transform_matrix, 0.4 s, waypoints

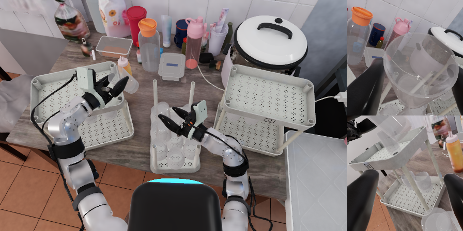R 359 11 308, 60 80 -2, 70 -54 -47, 63. L 437 165 379, 83 -55 -11, -46 -78 41, 58. Camera -4 6 907, 51 -1 -86, 1 -100 2
right matrix: 0.389 0.701 0.598 0.359 -0.264 -0.537 0.801 0.011 0.883 -0.469 -0.024 0.308; gripper: 0.063
left matrix: 0.307 -0.463 0.831 0.437 0.294 -0.785 -0.546 0.165 0.905 0.412 -0.105 0.379; gripper: 0.058

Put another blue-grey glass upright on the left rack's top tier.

right matrix: 0.411 0.743 0.528 0.353 0.207 -0.641 0.739 0.005 0.888 -0.195 -0.417 0.271; gripper: 0.064
left matrix: 0.409 -0.248 0.878 0.451 0.016 -0.960 -0.278 0.211 0.912 0.128 -0.389 0.371; gripper: 0.041
